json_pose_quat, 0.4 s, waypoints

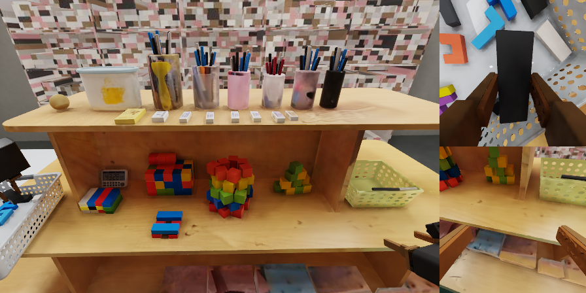R 437 -375 110, 85 24 -47, 26 -96 0, 72. L 582 604 100, 18 6 -98, 89 -44 14, 24. Base. Camera 132 -3 482, 89 3 -46, 3 -100 -1
{"right": {"position": [0.437, -0.375, 0.110], "rotation": [0.071, -0.850, -0.113, -0.510], "gripper": 0.072}, "left": {"position": [0.582, 0.604, 0.100], "rotation": [0.021, 0.843, 0.530, 0.094], "gripper": 0.024}, "base": [0.000, 0.000, 0.000]}

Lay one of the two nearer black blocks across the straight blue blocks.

{"right": {"position": [0.437, -0.376, 0.111], "rotation": [0.070, -0.849, -0.113, -0.511]}, "left": {"position": [0.582, 0.604, 0.104], "rotation": [0.022, 0.841, 0.531, 0.097], "gripper": 0.019}}
